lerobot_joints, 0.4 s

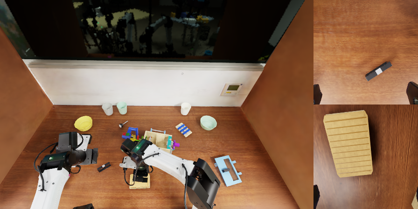R joints 54 100 80 -66 1 -32, 200 18 124, 4 3 -100, 100 -8 3, 93. L joints 10 58 56 -58 5 9, 246 283 199, 48 0 -87, 2 -100 0, 84. Camera -57 -32 886, 69 -3 -73, -1 -100 3
{"right_j1.pos": 53.7, "right_j2.pos": 100.4, "right_j3.pos": 79.7, "right_j4.pos": -66.3, "right_j5.pos": 1.1, "right_j6.pos": -32.2, "right_grip.pos": 99, "left_j1.pos": 10.5, "left_j2.pos": 58.3, "left_j3.pos": 56.2, "left_j4.pos": -58.4, "left_j5.pos": 4.6, "left_j6.pos": 8.7, "left_grip.pos": 89}

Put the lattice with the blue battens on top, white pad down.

{"right_j1.pos": 39.9, "right_j2.pos": 95.9, "right_j3.pos": 87.6, "right_j4.pos": -72.1, "right_j5.pos": 0.2, "right_j6.pos": -35.4, "right_grip.pos": 100, "left_j1.pos": 10.5, "left_j2.pos": 58.3, "left_j3.pos": 56.2, "left_j4.pos": -58.4, "left_j5.pos": 4.6, "left_j6.pos": 8.7, "left_grip.pos": 90}
